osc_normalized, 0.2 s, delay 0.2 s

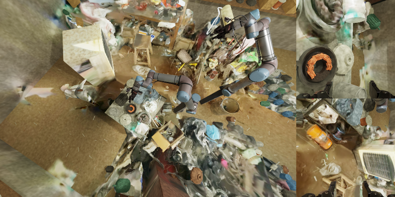R 470 111 636, 30 58 -75, 35 67 66, 46. L 191 1082 249, -49 55 -68, -45 51 73, 64. Camera -179 987 1449, 27 -9 -96, -30 -95 0

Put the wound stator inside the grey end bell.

[0.000, 0.000, 0.000, 0.000, 0.000, 0.000, -0.04, 0.000, 0.003, 0.003, 0.000, 0.000, 0.000, -0.45]
